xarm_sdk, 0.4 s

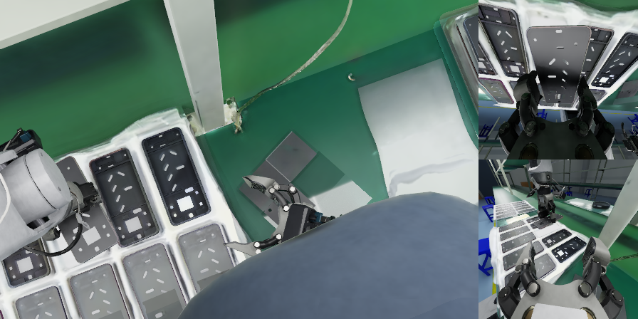R 273 -4 169, 61 79 0, 79 -61 0, 95. L 379 230 98, 3 -1 -100, 14 -99 1, 72. Camera 188 24 1068, 17 -7 -98, -38 -93 0
right.set_servo_cartesian([272.9, -4.1, 168.6, 61.2, -89.9, 170.9])
right.set_gripper_position(671)
left.set_servo_cartesian([379.3, 229.6, 98.2, 179.3, -1.8, 8.2])
left.set_gripper_position(506)

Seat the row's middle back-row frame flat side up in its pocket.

right.set_servo_cartesian([272.8, -4.0, 168.7, 90.9, -89.9, 141.2])
right.set_gripper_position(679)
left.set_servo_cartesian([383.2, 259.3, 48.0, 180.0, -1.8, -0.2])
left.set_gripper_position(217)
